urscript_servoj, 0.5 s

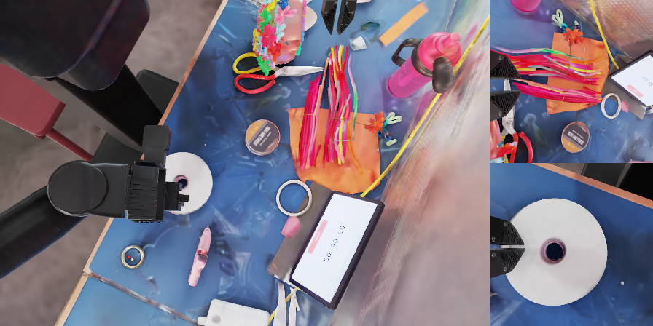R joints 16 -52 53 -130 67 40 70, 121 -192 58, 1 0 -100, 92 39 1, 3. L joints 33 42 18 -126 -5 29 -66, 294 291 185, 24 -51 -82, -90 -43 0, 14. Camera 296 -177 875, -8 16 -98, 91 42 0
servoj([0.2774, -0.9114, 0.9238, -2.2663, 1.1670, 0.6991, 1.2184]) # right
rq_move(247) # right
servoj([0.5720, 0.7245, 0.3101, -2.1983, -0.0918, 0.5148, -1.1501]) # left
rq_move(220) # left

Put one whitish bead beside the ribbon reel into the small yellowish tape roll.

servoj([0.5353, -1.0468, 0.6689, -2.3314, 0.8832, 0.8275, 0.9629]) # right
rq_move(253) # right
rq_move(218) # left
